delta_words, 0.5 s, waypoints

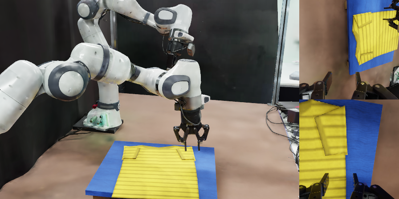R 168 589 1170, 9 100 -1, 99 -9 -6, 47. L 89 384 1517, -24 87 -42, -17 -46 -87, 46. Camera 765, 0 31 95, 100 0 0

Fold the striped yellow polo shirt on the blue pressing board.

R right 2 down 4 away 1 tipaway 0 close 1 L right 2 up 1 near 1 tipaway 0 open 1
